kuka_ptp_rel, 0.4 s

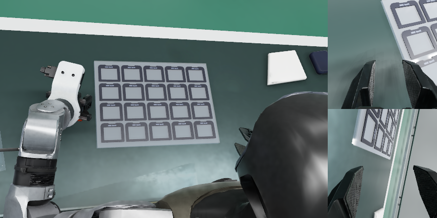R joints 22 -5 -39 -19 -65 -73 20, 180 -154 61, 78 51 -37, 31 20 93, 56. L joints -14 42 7 -15 -39 68 -19, 299 185 28, 58 -36 -73, -33 -92 19, 30. Camera -4 201 706, 36 -26 -90, -10 -97 24

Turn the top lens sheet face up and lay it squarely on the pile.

R: PTP_REL {A1 0.54, A2 -0.80, A3 1.56, A4 2.78, A5 -11.09, A6 0.21, A7 -12.07}
R: GRIP(54.7)
L: PTP_REL {A1 0.47, A2 -0.71, A3 -2.06, A4 2.94, A5 1.93, A6 -3.91, A7 -0.93}
L: GRIP(29.6)
